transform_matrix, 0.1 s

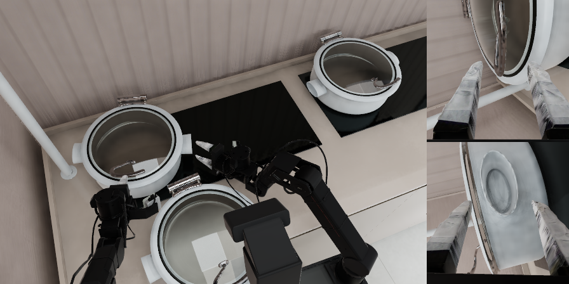R 490 -7 85, 81 56 -18, -25 5 -97, 64. L 375 245 206, 85 -24 -48, -47 10 -88, 45. Camera -111 148 1120, 51 -17 -84, -32 -95 0
right matrix: 0.530 -0.254 0.809 0.490 -0.827 0.053 0.559 -0.007 -0.185 -0.966 -0.183 0.085; gripper: 0.064
left matrix: -0.260 -0.467 0.845 0.375 -0.965 0.097 -0.243 0.245 0.032 -0.879 -0.476 0.206; gripper: 0.045

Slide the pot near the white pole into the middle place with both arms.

right matrix: 0.529 -0.249 0.811 0.491 -0.829 0.053 0.557 -0.007 -0.182 -0.967 -0.178 0.087; gripper: 0.063
left matrix: -0.261 -0.472 0.842 0.375 -0.965 0.102 -0.242 0.244 0.028 -0.876 -0.482 0.203
